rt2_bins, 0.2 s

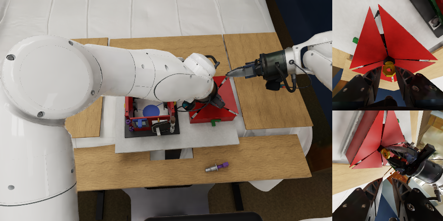R 493 -192 183, 14 85 -51, -65 47 60, 21. L 455 -135 107, 31 -39 -87, 77 64 -1, 32. Camera 89 34 735, 44 -2 -90, -4 -100 0

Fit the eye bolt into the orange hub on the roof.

0 128 128 128 128 128 128 189 128 128 128 128 129 174 255
